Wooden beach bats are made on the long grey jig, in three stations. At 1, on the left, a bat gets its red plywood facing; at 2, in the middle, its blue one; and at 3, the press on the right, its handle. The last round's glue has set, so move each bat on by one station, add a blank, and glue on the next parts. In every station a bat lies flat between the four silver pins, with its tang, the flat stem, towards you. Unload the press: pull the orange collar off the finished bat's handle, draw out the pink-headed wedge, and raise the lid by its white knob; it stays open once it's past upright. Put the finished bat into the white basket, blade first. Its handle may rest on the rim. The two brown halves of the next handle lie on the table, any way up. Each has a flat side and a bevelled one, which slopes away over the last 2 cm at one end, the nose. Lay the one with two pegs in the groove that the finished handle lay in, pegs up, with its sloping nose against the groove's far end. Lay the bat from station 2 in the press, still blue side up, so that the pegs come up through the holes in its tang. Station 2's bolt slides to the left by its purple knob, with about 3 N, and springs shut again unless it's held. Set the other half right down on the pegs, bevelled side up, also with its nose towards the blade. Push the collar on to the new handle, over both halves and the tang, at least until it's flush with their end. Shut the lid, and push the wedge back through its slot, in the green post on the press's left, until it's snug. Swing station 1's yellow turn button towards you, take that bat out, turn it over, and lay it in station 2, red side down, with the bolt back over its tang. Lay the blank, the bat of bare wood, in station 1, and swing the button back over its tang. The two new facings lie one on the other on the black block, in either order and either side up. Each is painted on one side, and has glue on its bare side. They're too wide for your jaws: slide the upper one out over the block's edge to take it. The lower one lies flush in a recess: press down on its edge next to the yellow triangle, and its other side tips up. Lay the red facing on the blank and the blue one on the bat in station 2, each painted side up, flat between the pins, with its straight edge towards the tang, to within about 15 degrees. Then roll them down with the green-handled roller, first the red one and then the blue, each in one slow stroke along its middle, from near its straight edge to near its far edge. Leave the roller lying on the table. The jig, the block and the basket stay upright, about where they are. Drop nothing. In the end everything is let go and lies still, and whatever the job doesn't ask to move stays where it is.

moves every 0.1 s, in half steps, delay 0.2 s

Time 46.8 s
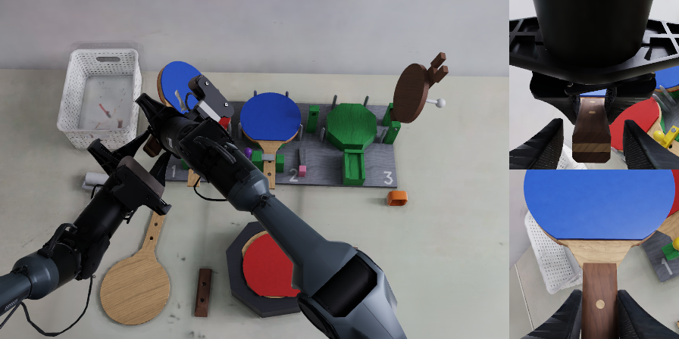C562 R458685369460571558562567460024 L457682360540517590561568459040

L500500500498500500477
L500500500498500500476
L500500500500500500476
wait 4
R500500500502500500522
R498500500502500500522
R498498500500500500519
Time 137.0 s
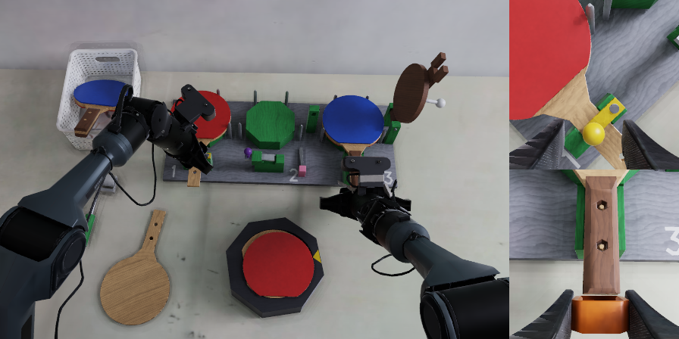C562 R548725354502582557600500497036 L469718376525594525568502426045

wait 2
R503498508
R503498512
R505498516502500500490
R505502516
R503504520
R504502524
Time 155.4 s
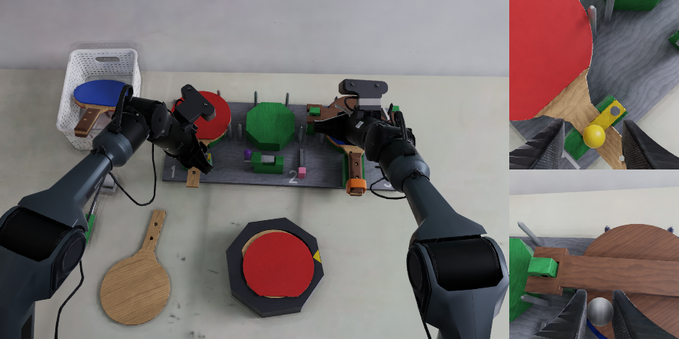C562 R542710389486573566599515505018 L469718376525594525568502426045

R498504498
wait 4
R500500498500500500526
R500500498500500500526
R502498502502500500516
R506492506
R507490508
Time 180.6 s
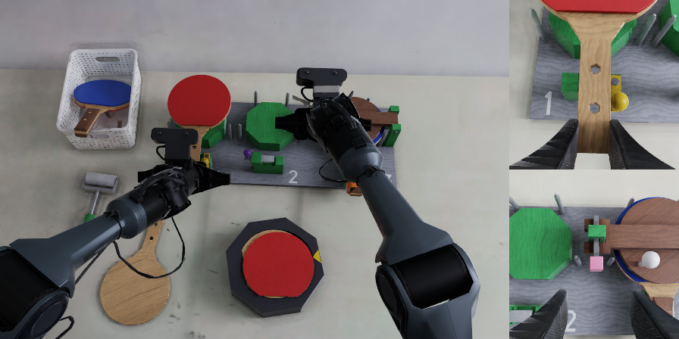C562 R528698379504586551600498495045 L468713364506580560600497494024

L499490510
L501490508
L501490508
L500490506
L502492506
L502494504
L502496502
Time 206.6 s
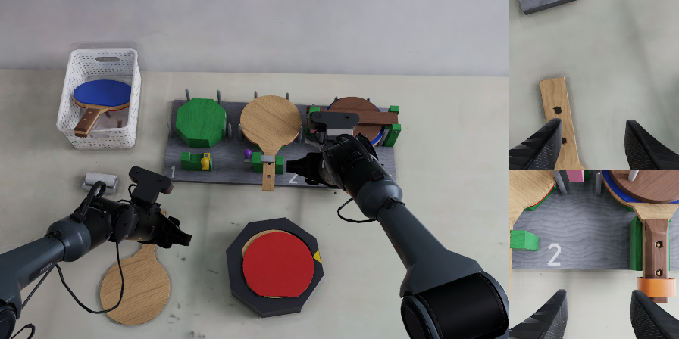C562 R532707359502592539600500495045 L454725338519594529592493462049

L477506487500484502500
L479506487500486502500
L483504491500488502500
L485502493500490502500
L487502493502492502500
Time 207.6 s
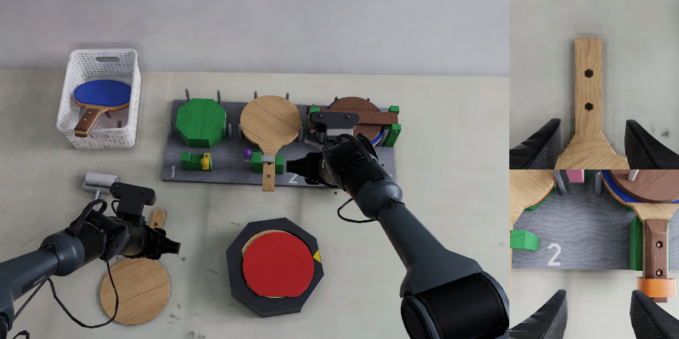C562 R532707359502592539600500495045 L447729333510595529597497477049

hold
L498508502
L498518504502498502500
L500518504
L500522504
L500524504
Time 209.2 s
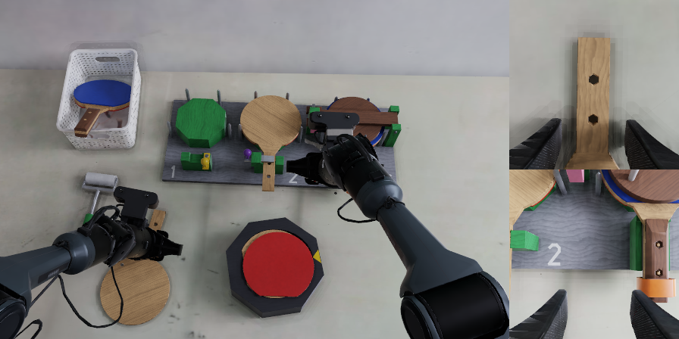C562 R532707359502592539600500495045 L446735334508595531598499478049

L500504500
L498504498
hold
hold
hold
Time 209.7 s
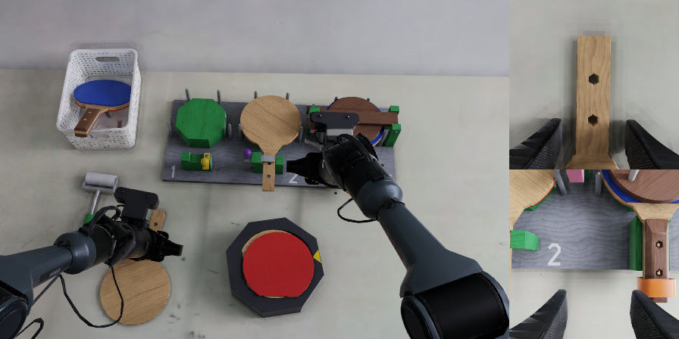C562 R532707359502592539600500495045 L446735334508595531598499478049

hold
L500500500500500500460
L500500500500500500460
L500500500502500500464
L500500500502500500477
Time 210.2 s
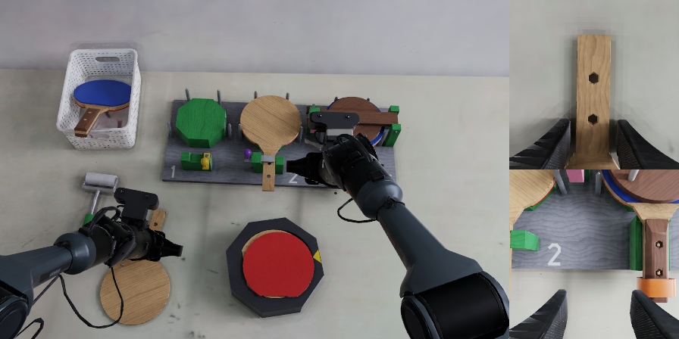C562 R532707359502592539600500495045 L446736334508595531598499478030

L500500500500500500477
L500500500500500500477
R474500498510488499500 L500478502500504502490
R448500495518478499500 L500456506502508502490
R427500493524468498500 L503446510502520504490
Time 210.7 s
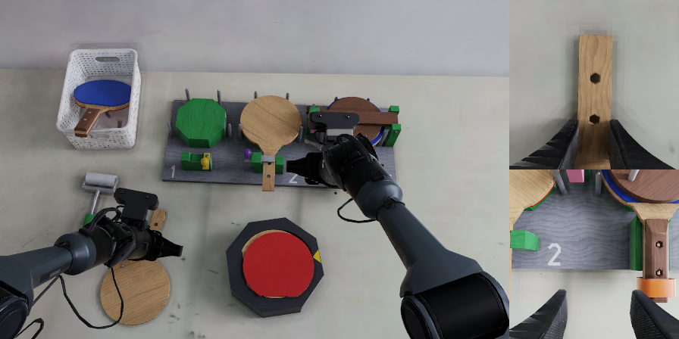C562 R532707358502592539600500495045 L446736334508595531598499478024

R417496491528464498500 L509440517504530504490
R419494491528464498500 L513444521506538504490
R421492491528464500500 L511448521506542506490
R423492491528464502500 L511450521508546505490
R423492491528464502500 L513450521508546505490
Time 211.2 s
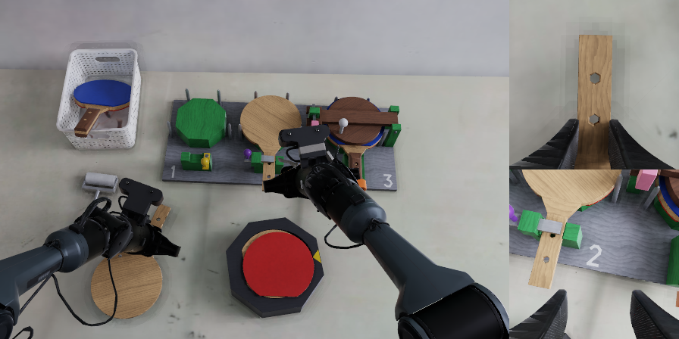C562 R519707356493585552599498517045 L447728335510595530592503461024

R425490489528464502500 L513450521508548503490
R425490489526464502500 L513450521508546503490
R425488487524462504500 L511450519508548503490
R425488485524462504500 L511450517508548503490
R427488483522460505500 L511450517508548503490
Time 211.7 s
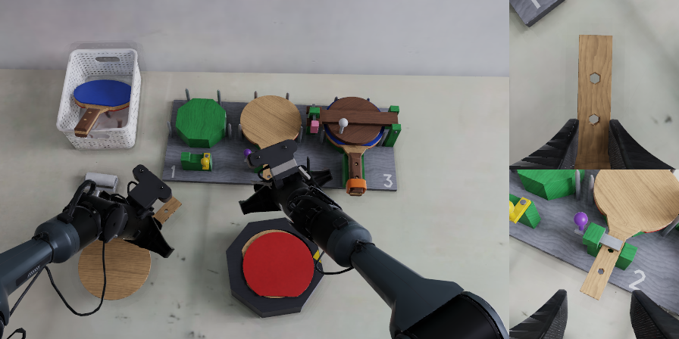C562 R505706354478575562592494539045 L450722338516594529574508433024

R429488481522460507500 L513450517508548501490
R430488479520460505500 L511450515508548501490
R430488477520458505500 L511450515508548501490
R432488474518456503500 L511452513508548501490
R434490472518456503500 L511452513508548499490
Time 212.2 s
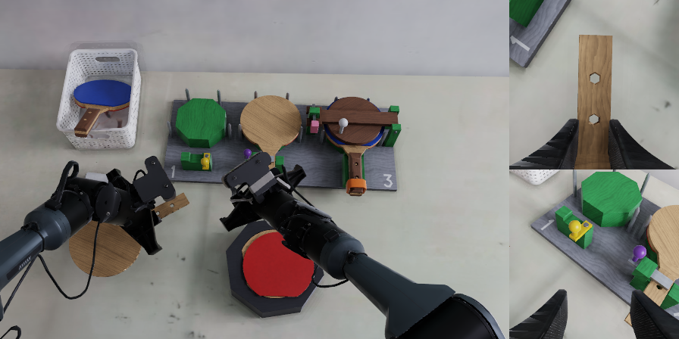C562 R492704351459565564580490560045 L451716341522594526547513413024

R434490472516456503500 L509454511508548499490
R434492470514456501500 L509456511508548499490
R436494470512456501500 L509458509508550499490
R436488472512458503500 L509460507508550499490
R453492481508470503500 L506470506504534498490
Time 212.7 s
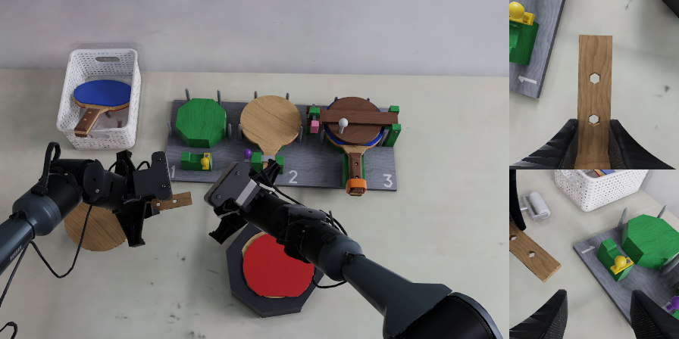C562 R481700347441556558560482578045 L452709343529593522516518403024

R457492481506472504500 L506474504504530498490
R459494483506474502500 L506474504504528498490
R461494483506474502500 L506474504504528498490
R471496488502480502500 L506478504504522498490
R475498488502484502500 L506480504502518498490
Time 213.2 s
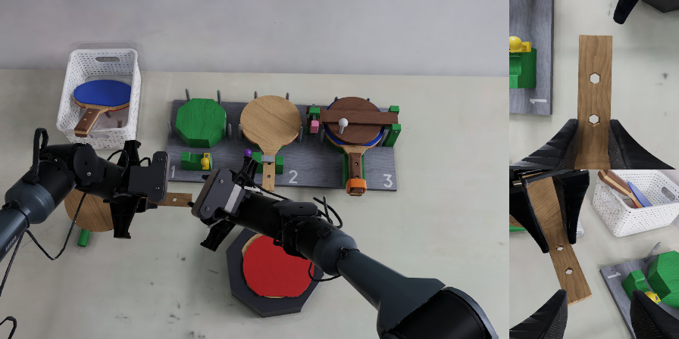C562 R473697344429551548542476587045 L453705344533592519492523403024

R477500489500486502500 L504480504502516498490
R479500489502484502500 L504478504502516496490
R477500489502484500500 L504478502502518496490
R479500489502484500500 L504478502502518496490
R481502491500486500500 L506480502502516496490
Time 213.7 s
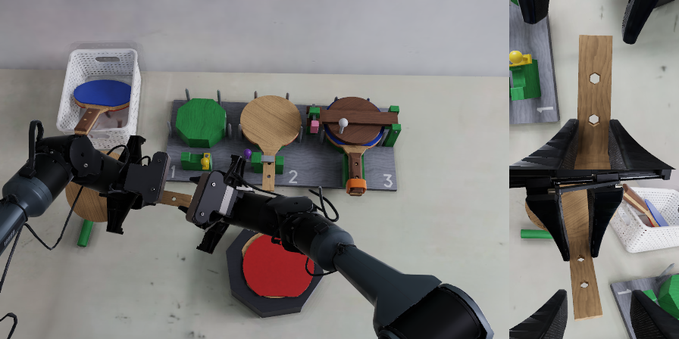C562 R468695341424549542533474591045 L453703345535592516480524405024

R485504493500490502500 L506482502502510496490
R490506497498494502500 L506486502500506496490
R494506498 L504488502
R496506500 L504488502
R496506500 L504486502
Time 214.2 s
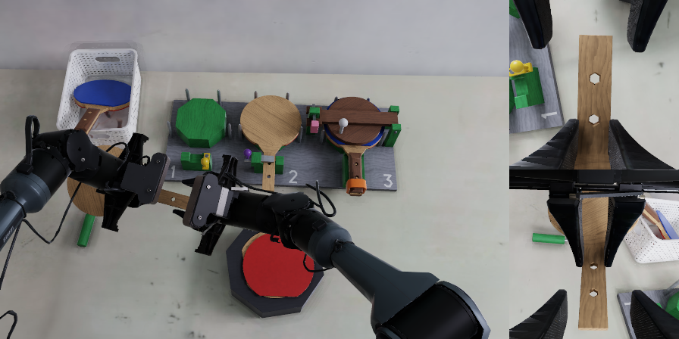C562 R466694340421548537527472592045 L453702345536592515472525407024

R496506500 L504488502
R496504500 L502494500
hold
hold
hold
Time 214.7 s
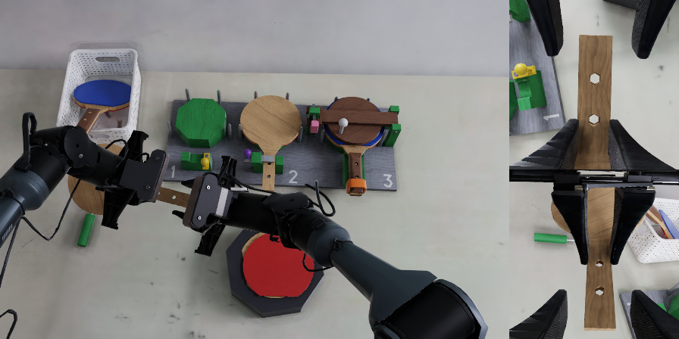C562 R466695340420548536526473593045 L454700345538592514473525407024

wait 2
R494508504
R488514507
R486516507
R490510503
R488508501500500498500
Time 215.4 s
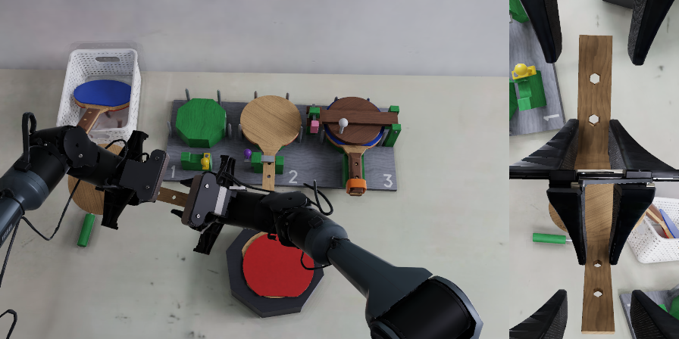C562 R465696341420548536526474593045 L454700345538592514472525407024

R488510503
R486512505
R488516505
R490512503
R494506502
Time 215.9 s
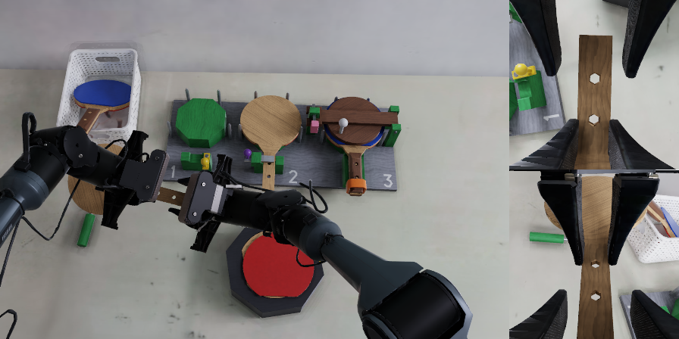C562 R463698342420549536526474593045 L454700345538592514472525407024

hold
hold
hold
hold
R500502498502502498460
R500502498502502498460
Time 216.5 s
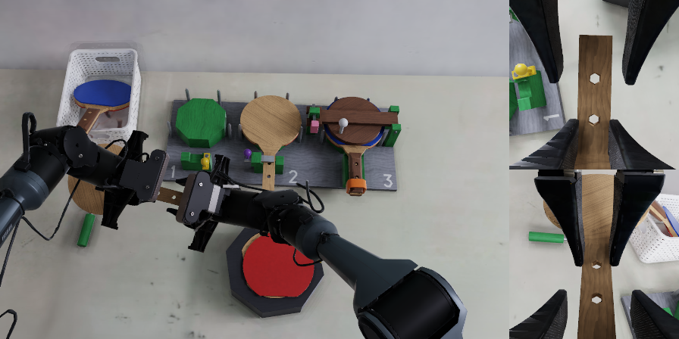C562 R463699343421549536527474593045 L454700345538592514472525407024

R500500498502502500468
R502500500500500500477
R502500500500500500477
R500500498500500500477
hold
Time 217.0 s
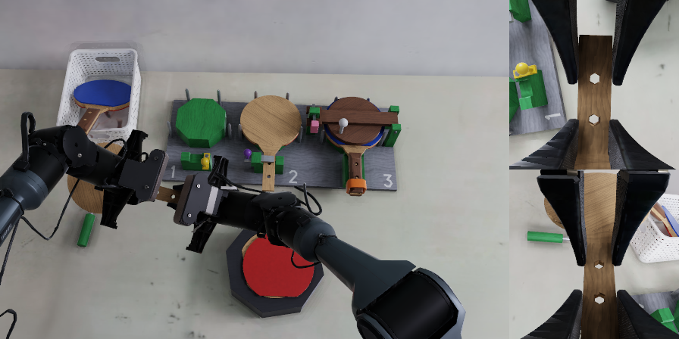C562 R462700343421549537527473592024 L453700346538591514472526408024

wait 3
L500500500500498500523
L500500500500498500523
L500500500500498500519
hold
R498494500
R498494500
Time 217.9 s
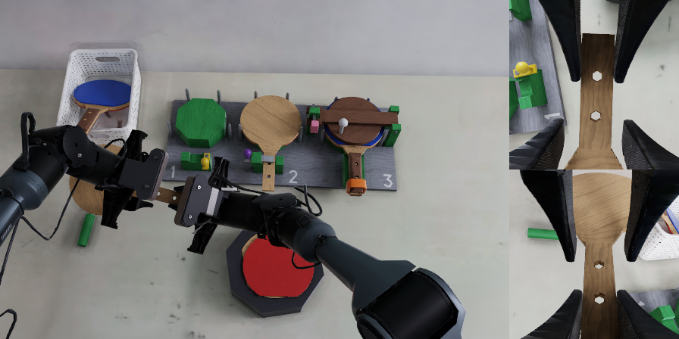C562 R462700342422550537527473592024 L453700346538591514473525407045

R500496500
R500496500 L485478493502496500500
R500496500 L471456486502492500500
L458456477504482498500
L448466473506472498500
R505490516496514500490 L442484468508464495500
R512484531490528501490 L440494470510460493500
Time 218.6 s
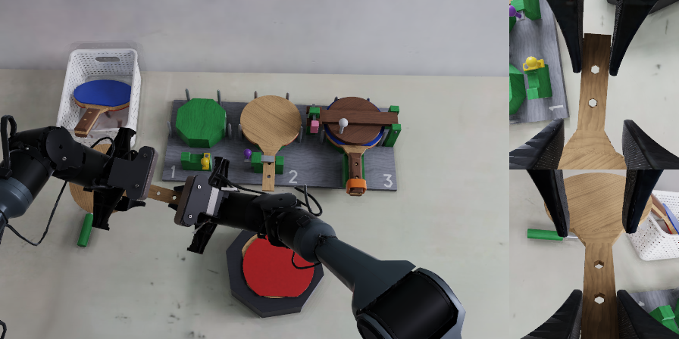C562 R462700342422549537527473592024 L450694343538591518479528406045

R517482547486542501490 L440496472512456493500
R518480553486548503490 L442496474512454493500
R514484553488548503490 L444496474513454491500
R511488551488548505490 L442496472513454491500
R507494550488550507490 L440498472516454493500
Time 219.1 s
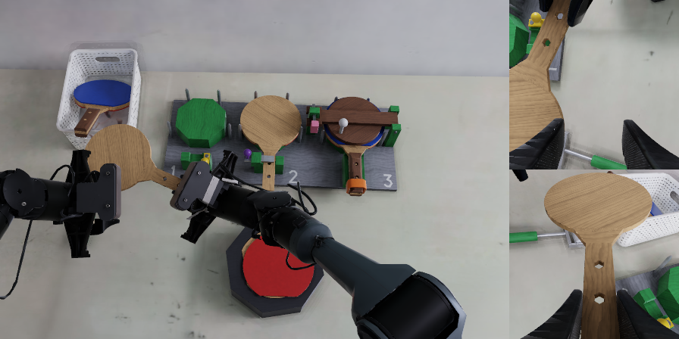C562 R465699348429552548543478588024 L440692335535588531503532405045

R505504548488550505490 L442500470515454491500
R503518546490552505490 L459500483512468495500
R503524542490552507490 L476500496506484498500
R503526542495552508490 L488498507504494500500
R503524542499550508490 L492498507
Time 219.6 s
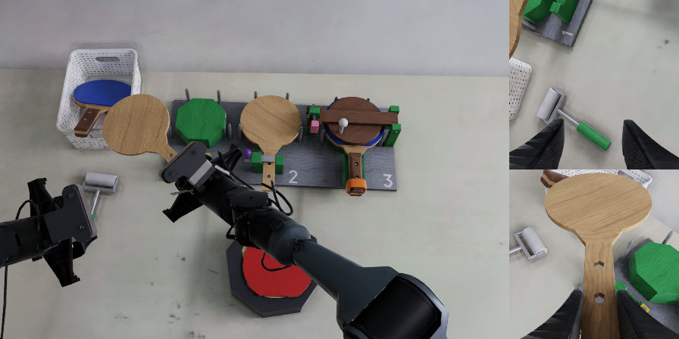C562 R465698357448555566572487568024 L429692328528583548533539414045

R507524540502550506490 L494498506
R511526537502550506490 L494498506
R514528533503550510490 L496498506
R514528531505550510490 L498500504
R516528525505552512490
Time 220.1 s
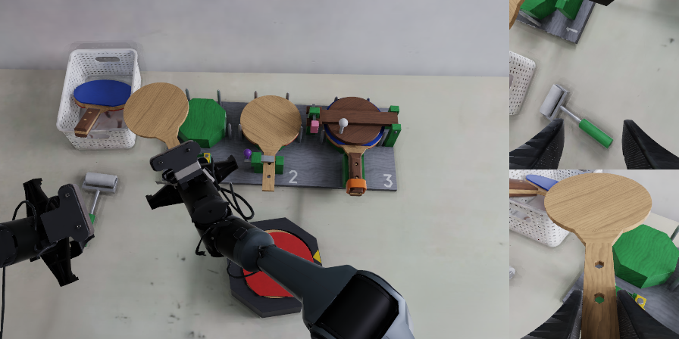C562 R464703362468554578591493542024 L428692328527582550535540415045

R515526521507552512490
R515528513507550512490
R515528507507546510490
R512520505506532506490
R512518505504522502490
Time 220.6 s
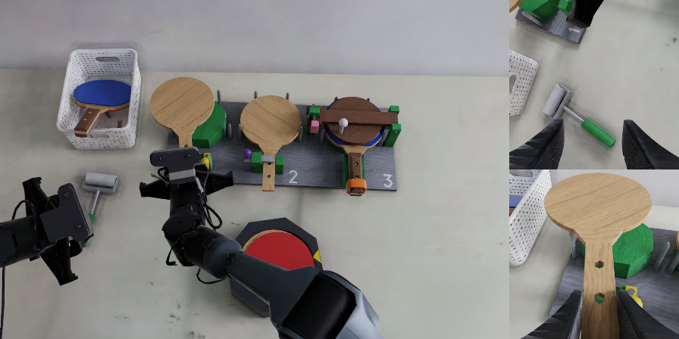C562 R465709365491551586599501510024 L428692329527582550535541415045

R510516505504514500490
R511516507504512498490
R510518505504510498490
R508518505504510498490
R508516505504510498490
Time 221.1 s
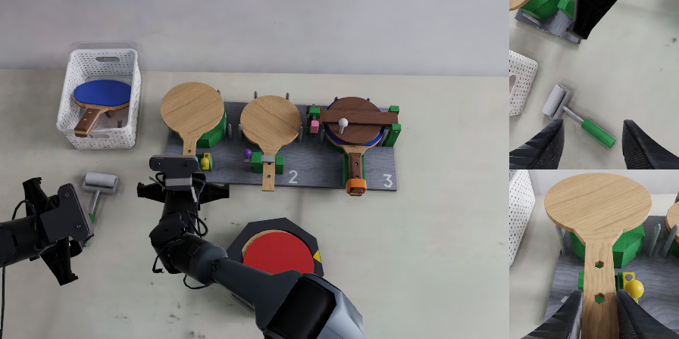C562 R466713365499550586600503499024 L428692329527582550535540415045

R508510505506508498490
R508504505506506498490
R506500506504504498490
R508498505504504496490
R509498507506502494490
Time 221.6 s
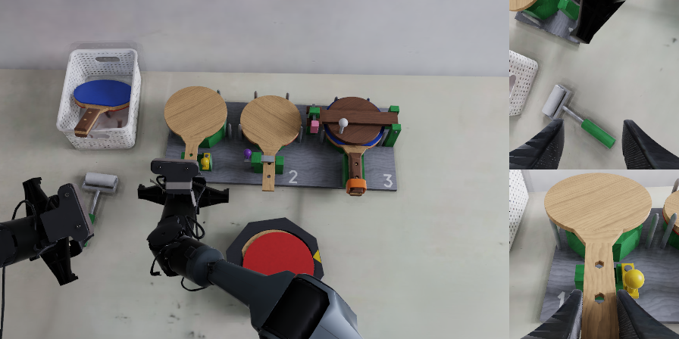C562 R466716364501550586600504496024 L428692329527582550535540415045

R506498506504502496490
R504498504
R502498504
R500496502
hold
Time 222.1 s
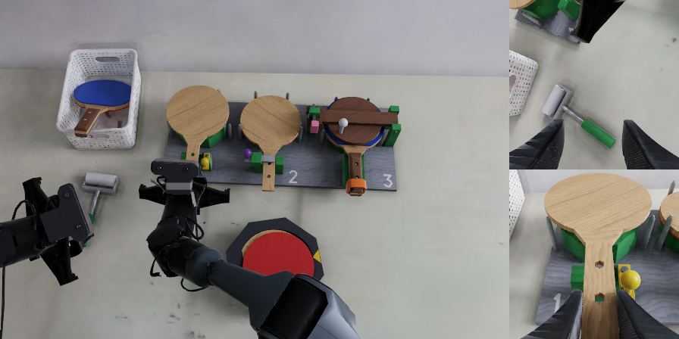C562 R467716365503549587600503495024 L428692329527582550535540415045

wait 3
R502506502
R504512504
R506514504
R506514504
R506512502
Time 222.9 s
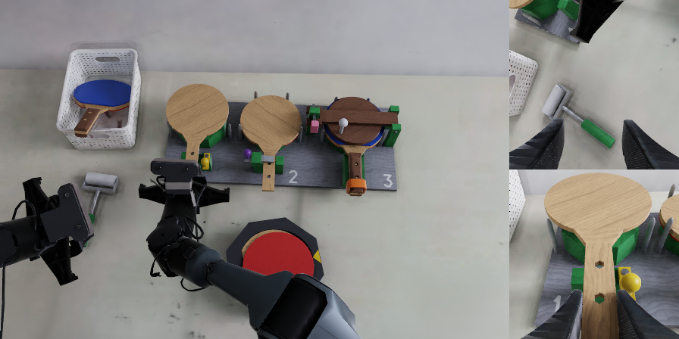C562 R466716365503548587600502495024 L428692329527582550535540415045

R504510500
R504510498
R502510498
R504510498
R502508500
R500506500
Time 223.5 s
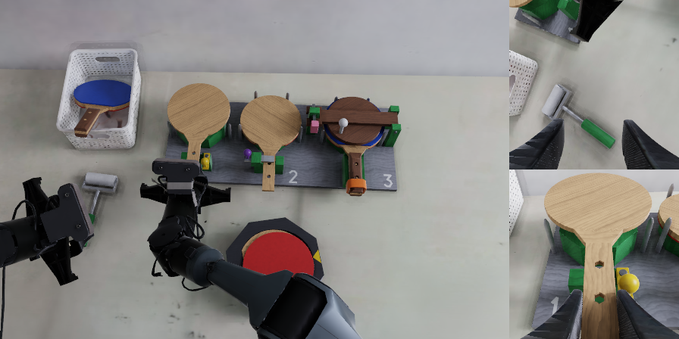C562 R467716366503548588600502495024 L428692329527582550535540415045

hold
hold
hold
R500510500
R498516500498502500490
R498514500
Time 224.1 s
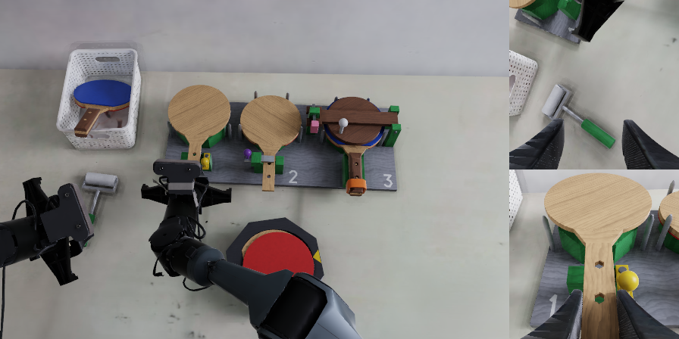C562 R467717366503549587600502495024 L428692329527582550535540415045

R498514500
R498512500500502500490
R498512500
R498514500498502500490
R498512500
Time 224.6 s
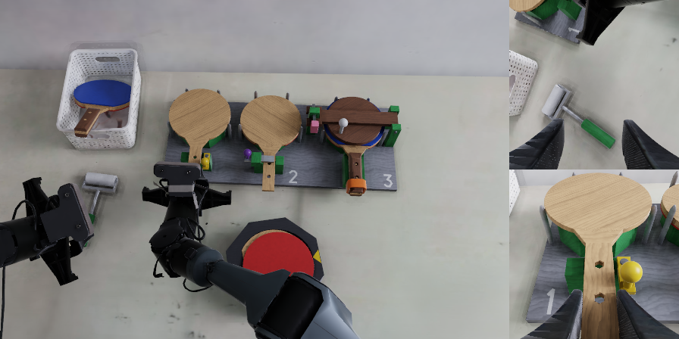C562 R467720366504550587600501495024 L428692329527582550535540415045

R500506500
hold
hold
hold
R500498500500502500521 L500500500500500500481
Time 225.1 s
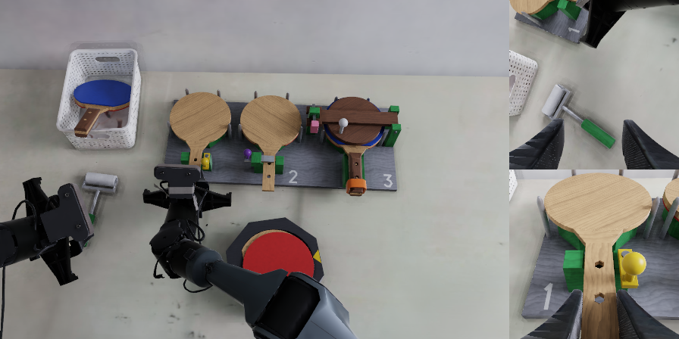C562 R467723366504550586600500495024 L428692329527582550535540415045

R500498500500502500521 L500500500500500500481
R500498500500500500517 L500498500500500500489
hold
hold
hold
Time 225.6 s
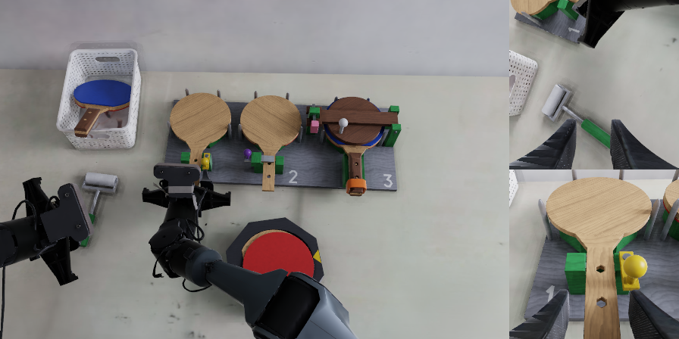C562 R467722366504550587600501495043 L428692329527582550535540415027

hold
R506488474498500498500
R513474451494500496500
R533470450490500495500 L519506521492496497500
R544468461487498493500 L539512544485494493500
R552472470485496491500 L554514561481490491500
R541484485489496493500 L541508545488494495500
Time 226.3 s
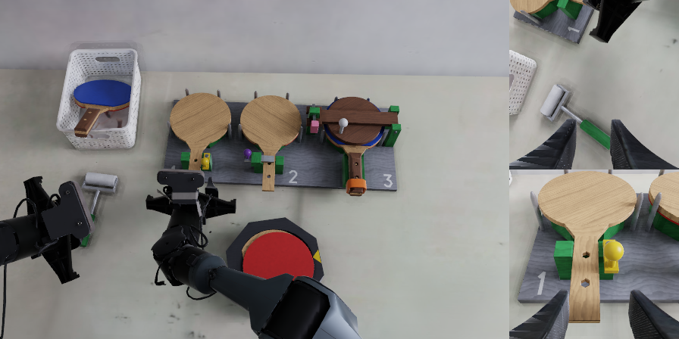C562 R471719360506553584600499494043 L429693330528583548537537415027

R552490493485496493500 L545508545490492495500
R564494496483496491500 L551512549488492495500
R580494495479494489500 L562516558484490493500
R558494498485496493500 L545510543490492495500
R556492496485494493500 L547512539490492495500
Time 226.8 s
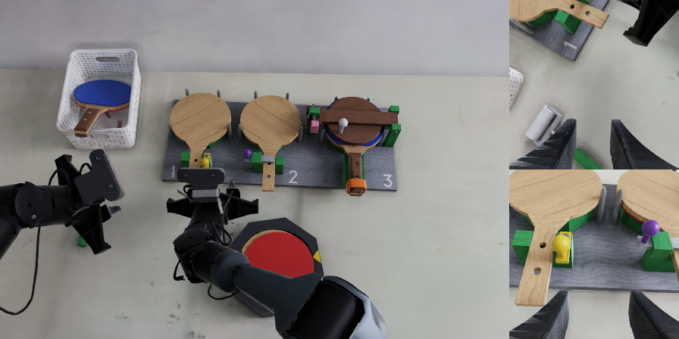C562 R483717357509561579600492495043 L438696340529587540544525414027

R562492494485494493500 L553516541488492495500
R576492493483492491500 L564518552484490495500
R556494496488494495500 L549512537488492497500
R558492494488494495500 L548514535488492497500
R561492490488494495500 L555518538488492495500
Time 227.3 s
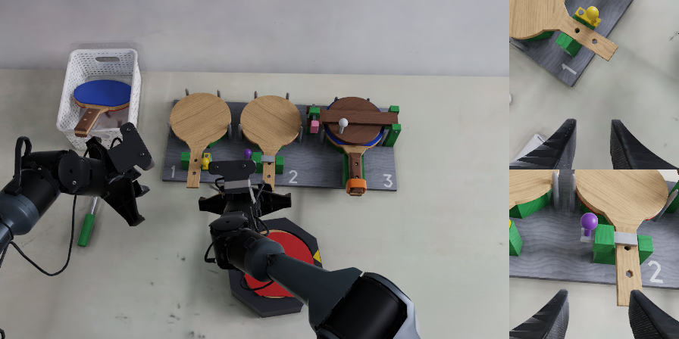C562 R497715356512568572599485497043 L449700350530589534551515415027

R575490487485492493500 L567522548486490495500
R556492492490494495500 L550514533490492497500
R555494490490494497500 L550514531490492497500
R561494488488492497500 L554518534490490495500
R573494487486492495500 L563522542490490495500
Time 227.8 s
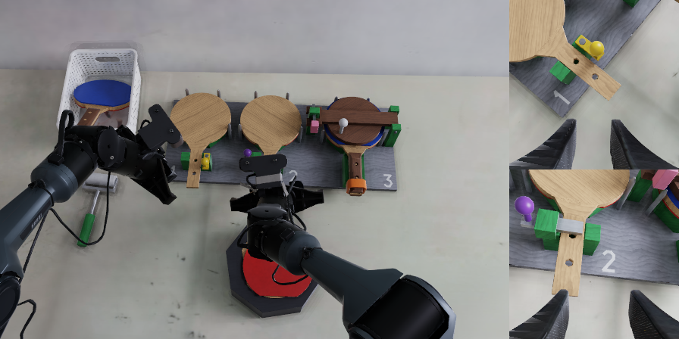C562 R511714354515574566598480500043 L459705359531591528558506419027

R553496490490494497500 L548516529492492497500
R524496494496494498500 L542518521494494498500
R502496498 L537518520494494500500
R494496500 L535520520496496502500
R494496500 L531518516496496502500
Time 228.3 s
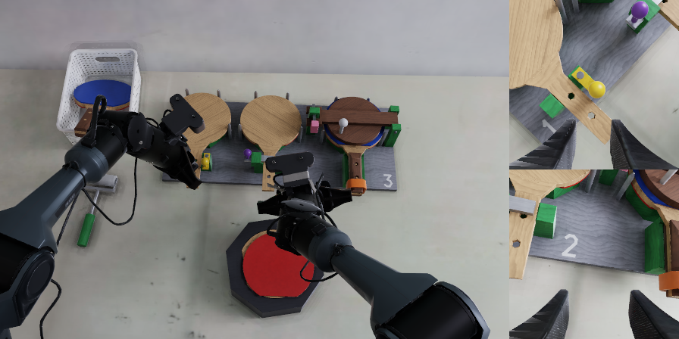C562 R523714352517578561597476504043 L467710365532591525563499423027

R494496500 L523516511
R494496500 L516514507500500504500
R496496502 L514512505502500506500
L515508507504500506500
L515506509504500504500
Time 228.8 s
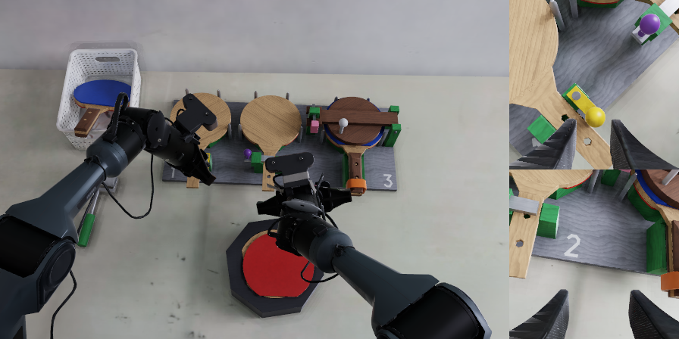C562 R522713352516578561597477505043 L472716368530593522566496425027

L513506509504500504500
L513504511506500504500
L511498509506502502500
L509494507506502502500
L509490507506502500500
